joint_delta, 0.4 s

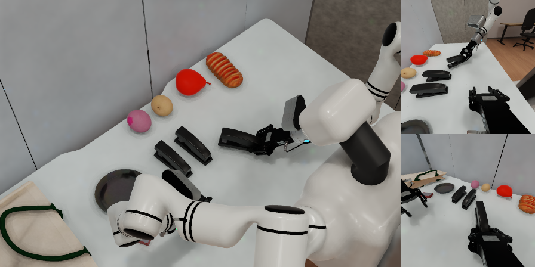R joints 44 86 -13 85 -50 -44 -44, 373 -132 32, 64 41 -65, 55 -83 2, 31. L joints -56 -85 -157 50 -33 55 327, 293 92 57, -4 -77 -64, -100 4 0, 47. Camera -230 621 1426, 43 -39 -82, -68 -74 0

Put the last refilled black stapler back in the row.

R564628574461783392393469 L500500500500500500500501
